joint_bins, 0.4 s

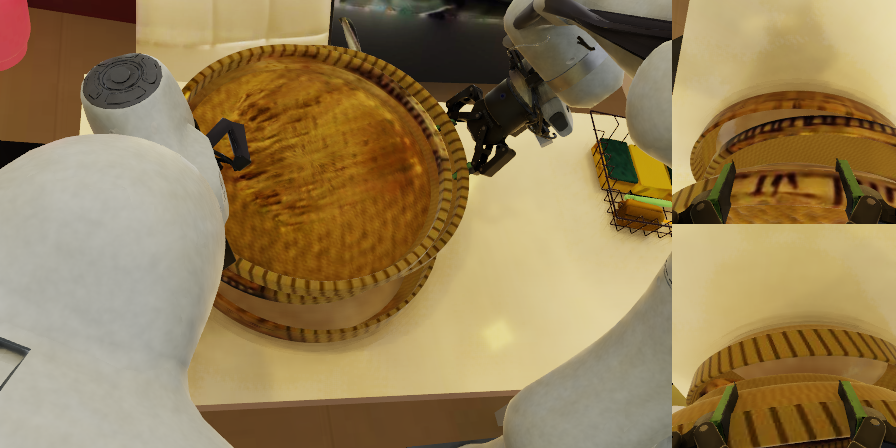R joints 0 19 -15 -122 37 121 43, 520 -314 119, -8 47 -88, -99 -16 0, 88. L joints -6 -24 -20 -166 -42 148 -111, 335 108 166, 9 -27 -96, 86 51 -6, 87. Camera -118 201 942, 50 -30 -81, -16 -95 25

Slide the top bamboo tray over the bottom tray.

130 129 129 130 125 127 131 255 130 126 122 129 129 127 120 254
